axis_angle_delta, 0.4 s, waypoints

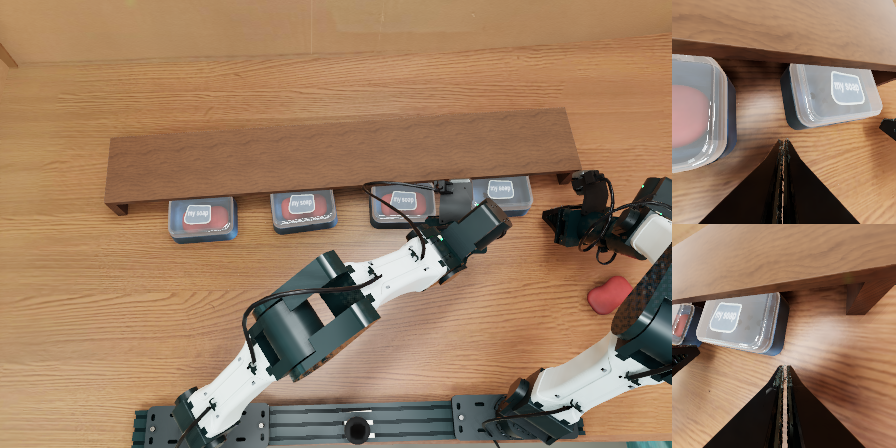R 349 -372 36, 54 39 -74, 18 -92 -35, 0. L 344 -204 34, 57 -34 -75, -13 -94 32, 0. Camera 20 36 903, 35 -1 -94, -3 -100 -1

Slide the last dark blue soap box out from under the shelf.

right position: 4.9 0.6 -0.2; rotation: 0.70 0.66 -0.28 0.3
left position: 5.2 -1.3 0.3; rotation: -0.77 -0.07 -0.63 1.4
